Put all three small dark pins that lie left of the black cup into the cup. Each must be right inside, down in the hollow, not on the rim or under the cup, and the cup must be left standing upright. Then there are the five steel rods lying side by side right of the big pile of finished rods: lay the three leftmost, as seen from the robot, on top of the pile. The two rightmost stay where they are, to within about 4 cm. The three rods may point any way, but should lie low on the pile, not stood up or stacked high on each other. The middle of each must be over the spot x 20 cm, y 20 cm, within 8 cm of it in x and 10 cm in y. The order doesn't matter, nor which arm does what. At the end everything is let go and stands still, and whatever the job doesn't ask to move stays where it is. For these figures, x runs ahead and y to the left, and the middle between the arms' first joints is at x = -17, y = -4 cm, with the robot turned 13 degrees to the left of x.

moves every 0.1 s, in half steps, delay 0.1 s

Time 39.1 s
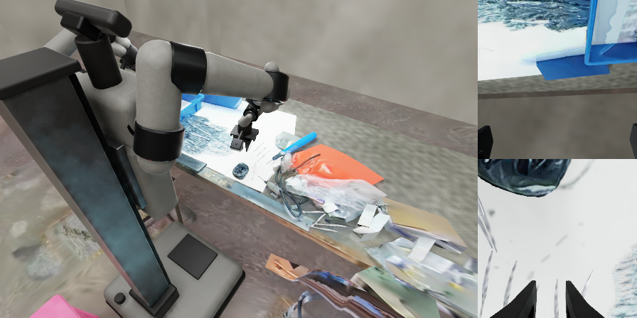C543 R505679453501600500407501536019e516574391 L420604473532582548419498558089e337598424

R496502529499508502500
R499502529499508502500
R499504529499506502500
R498502530499506502500
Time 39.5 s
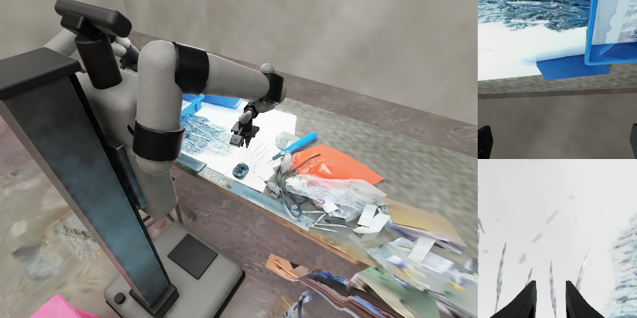C543 R506679459501600500409501542019e513576395 L420604473532582548419498558089e337598424

R498502530500506500500
R497502528500506500500
R496504525499506502500
R498502517
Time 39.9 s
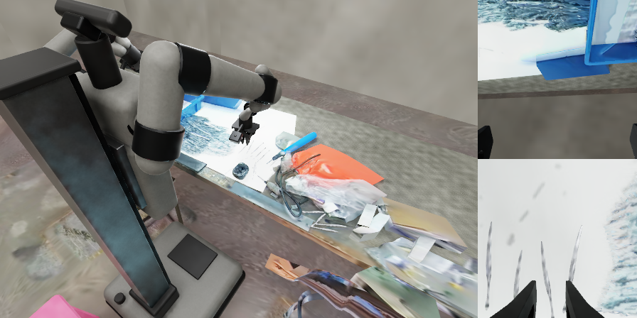C543 R506680465501600500411501546019e510579399 L420604473532582548419498558089e337598424

R497506514499504502500
R497508514500506500500
R499510515500506500500
R497510514499506502500
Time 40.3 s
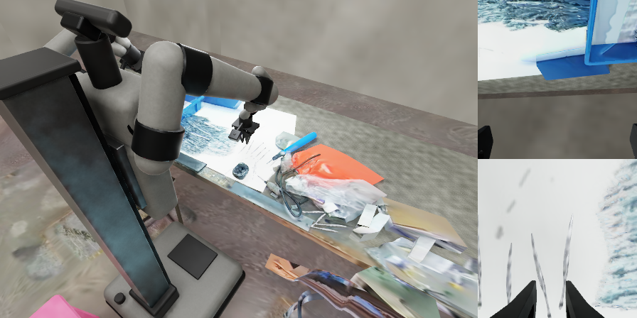C543 R506681468500600500413500550019e508581402 L420604473532582548419498558089e337598424

R500508513
R499508511500504500500
R498508508
R498506508500504500500
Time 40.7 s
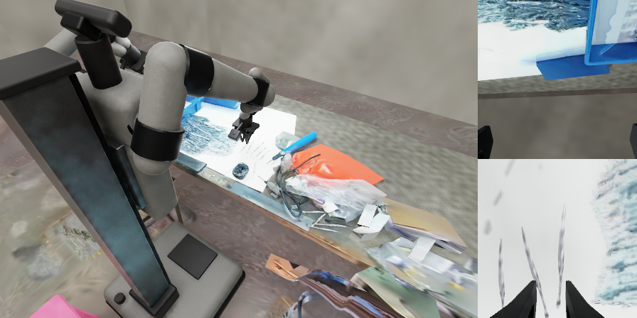C543 R506683471500600500415500553019e506583404 L420604473532582548419498558089e337598424

R500504509
R499504511500504500500
R499504511
R497508505
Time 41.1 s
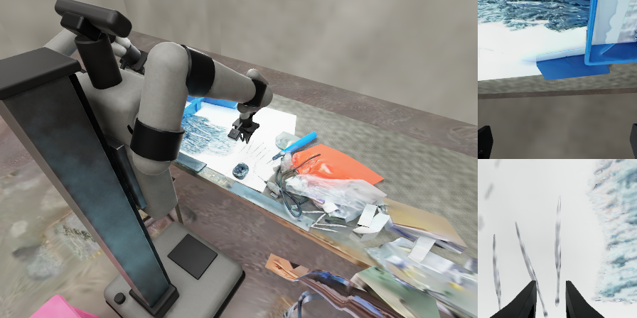C543 R506684472500600500417500555019e504584405 L420604473532582548419498558089e337598424

R497510501
R496510498
R497510501
R497508501
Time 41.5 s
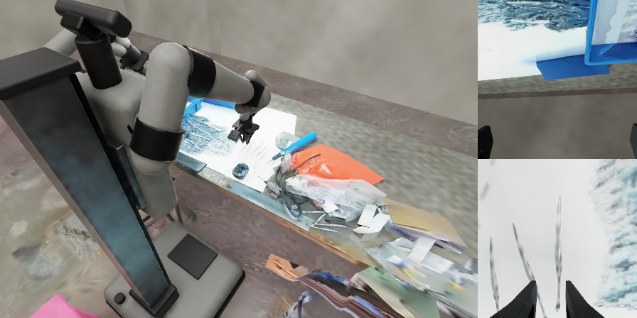C543 R507686473501600500417501555019e503585406 L420604473532582548419498558089e337598424

R496508500
R496506500
hold
hold
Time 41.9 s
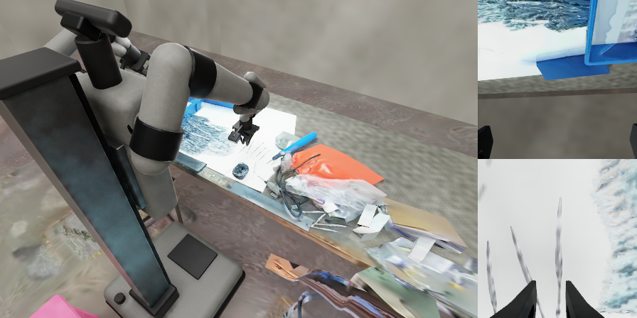C543 R507687473501600500417501555019e502587407 L420604473532582548419498558089e337598424

R496498500
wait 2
R493508501
R489518499
R489520499
R496518500
R501512503
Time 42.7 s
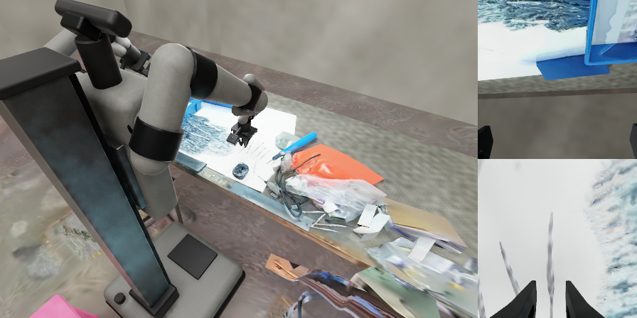C543 R505690472500600500416500555019e501588407 L420604473532582548419498558089e337598424

R499512502
R497510501
R500510500
R500506500500502500495
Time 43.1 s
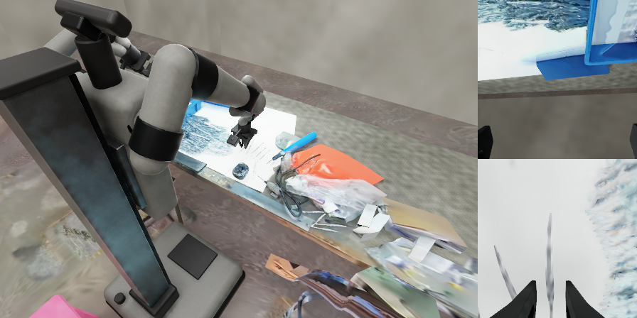C543 R505692472500600500416500555019e500589408 L420604473532582548419498558089e337598424

R500504500500502500495
R498504499500502500491
R498504499499500502492
R498504499500500500494
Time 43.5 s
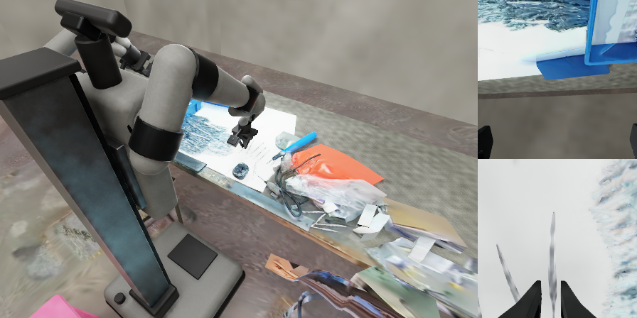C543 R506692472501600500417501555010e499590408 L420604473532582548419498558089e337598424

R494504499500500500495
R496502500500500500495
R496502500
R498502499
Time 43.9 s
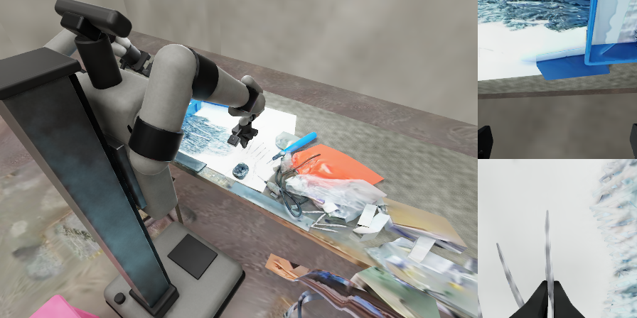C543 R506692473501600500417501555004e500589408 L420604473532582548419498558089e337598424

R496502498
R496484498500500500505
R497466501
R505440503
R524422506
R524446506
